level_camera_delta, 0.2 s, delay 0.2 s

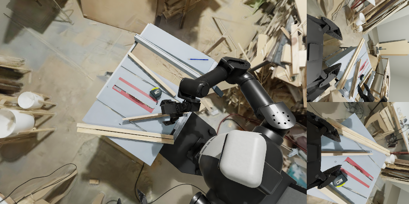R 47 917 66, -54 84 -9, -14 1 99, 92. L -127 802 -335, -37 58 73, 90 2 44, 92. Camera 1023, 0 99 15, 100 0 0

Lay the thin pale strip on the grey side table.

R504504503502500499500
